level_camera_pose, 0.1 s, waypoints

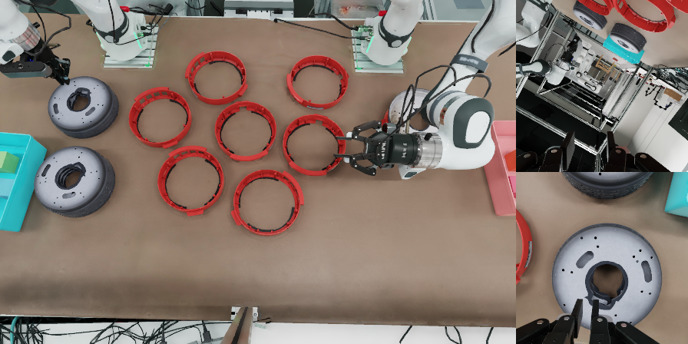R -628 855 610, 1 100 0, -100 1 -6, 13. L 201 689 303, -100 -1 3, -3 50 -87, 38. Camera 1056, 0 95 33, 100 0 0
R343714402501600500400501494013 L550672326400499503497550413038

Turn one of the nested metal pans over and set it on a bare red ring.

R335724404500600500400500502014 L550672326400500503497550414038
